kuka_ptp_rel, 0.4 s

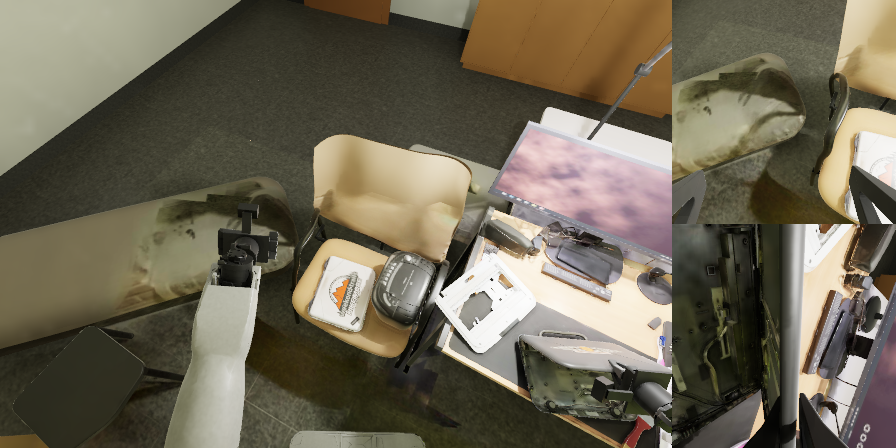R joints 34 -77 29 92 8 -10 -19, 315 -566 173, 72 -4 -69, 69 -6 72, 10. L joints -6 8 0 -98 -1 41 -1, 594 292 275, 77 11 -62, 1 -99 -16, 90. Torso joints -65. Base. Camera 162 63 996, 54 2 -84, 2 -100 -1

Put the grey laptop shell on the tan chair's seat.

R: PTP_REL {A1 6.38, A2 -8.61, A3 -3.14, A4 5.62, A5 -6.34, A6 -1.50, A7 -4.37}
R: GRIP(0.0)
L: GRIP(89.3)
